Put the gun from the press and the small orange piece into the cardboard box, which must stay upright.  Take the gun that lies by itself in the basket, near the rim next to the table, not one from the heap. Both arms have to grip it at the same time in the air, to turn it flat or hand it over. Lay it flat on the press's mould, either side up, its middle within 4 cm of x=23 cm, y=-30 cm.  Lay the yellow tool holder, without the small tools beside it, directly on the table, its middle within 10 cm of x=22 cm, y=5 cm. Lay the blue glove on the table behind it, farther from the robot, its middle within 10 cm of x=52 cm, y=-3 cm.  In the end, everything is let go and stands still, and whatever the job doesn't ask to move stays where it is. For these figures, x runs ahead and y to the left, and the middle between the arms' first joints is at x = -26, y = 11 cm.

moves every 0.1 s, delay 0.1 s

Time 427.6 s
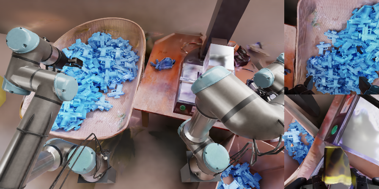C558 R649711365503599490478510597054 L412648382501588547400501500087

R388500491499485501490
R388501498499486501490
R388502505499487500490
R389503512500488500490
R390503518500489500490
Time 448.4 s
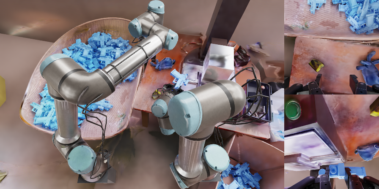C558 R557713398549546574418496557031 L511682430500600500513500599057

R593506483500508500490 L491494500
R592506490500504500490 L495496500
R584506498 L497497499
R577506504 L498497499
R566505510 L499498499
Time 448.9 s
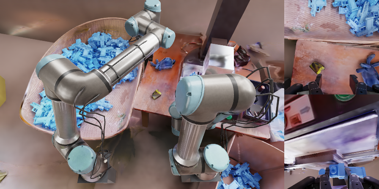C558 R584715395554546571422495563031 L509680430500600500513500599057

R557505514
R543508513
R531511511
R520510507
R511508505
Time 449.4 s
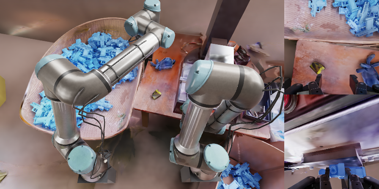C558 R598717399554545571422496563031 L509680430500600500513500599057

R506505503
R503503501
R501502501
hold
hold
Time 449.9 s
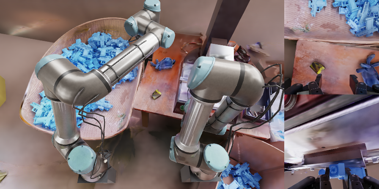C558 R600718399554545571422495563031 L509680430500600500513500599057

hold
R500501500500500500521
R500501501500500500521
R500501501500500500521
R500501500500500500522
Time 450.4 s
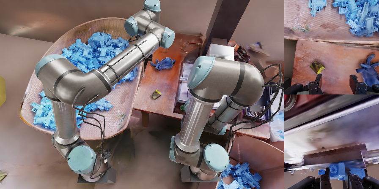C558 R600718400554545571422496563034 L509680430501600500513500599057

R493499493500500500518
R487497485
R476492474499501501500
R467486466498502501500
R464479466495503503500
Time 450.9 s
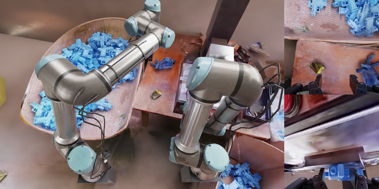C558 R596718396554546570422496563052 L509680430500600500513500599057

R464474469494504504500
R465471473492504505500
R467468476491505505500
R468466478491505505500
R468465479490506505500
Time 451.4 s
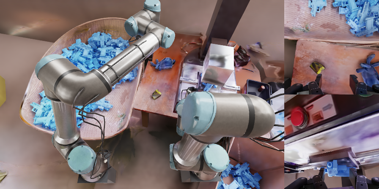C558 R586710387555554564425498566052 L509680430500600500513500599057

R472469482491505505500
R476473484493504504500
R484480488495503503500
R490487492497502502500
R495492495
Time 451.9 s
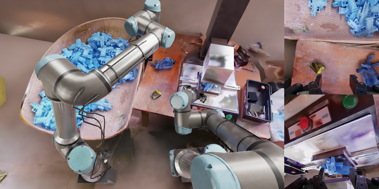C558 R579703383555562556428500570052 L509680430500600500513500599057

R497495498
R499497499
R499498499
hold
hold
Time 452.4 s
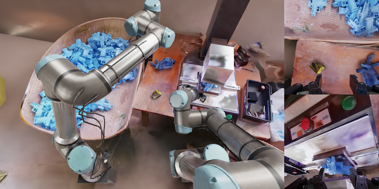C558 R578702382555562556429500570052 L509680430500600500513500599057

hold
hold
hold
hold
hold
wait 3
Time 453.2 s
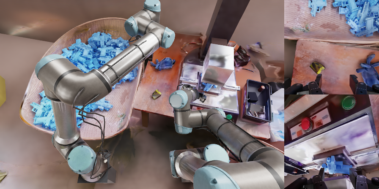C558 R578701382555562556429500570052 L509680430500600500513500599057

hold
hold
hold
hold
hold
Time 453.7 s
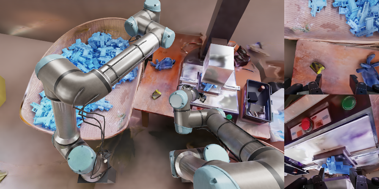C558 R578702382555562556429500570052 L509680430500600500513500599057

hold
hold
hold
hold
hold
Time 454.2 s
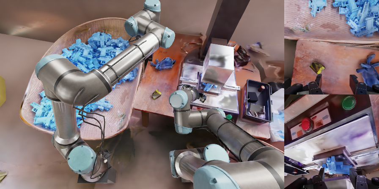C558 R578702382555562556429500570052 L509680430500600500513500599057

done
